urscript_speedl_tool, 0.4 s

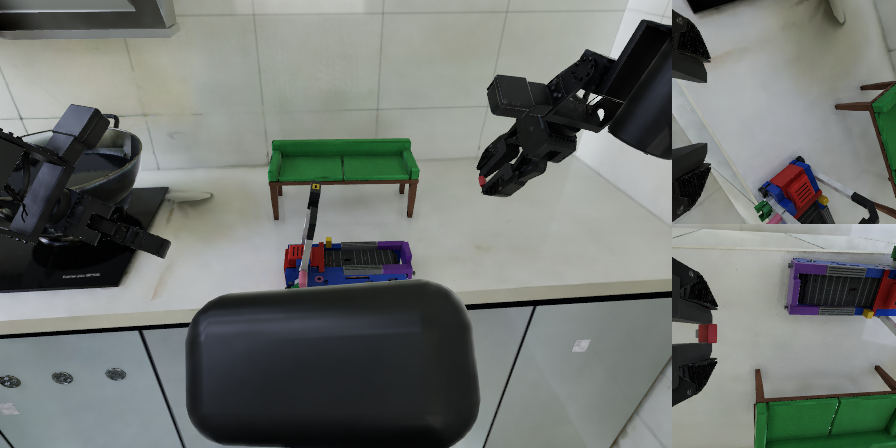R 265 341 652, -33 82 47, -3 -50 86, 17. L -297 388 527, 27 77 58, 90 0 -43, 55. Camera 562, 0 55 83, 100 0 0

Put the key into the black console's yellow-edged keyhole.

speedl(in_tool([0.115, 0.019, 0.010, 0.06, 0.24, 0.15]), a=5) # right
rq_move(255) # right
speedl(in_tool([0.000, 0.000, 0.000, 0.00, 0.00, 0.00]), a=5) # left
rq_move(81) # left
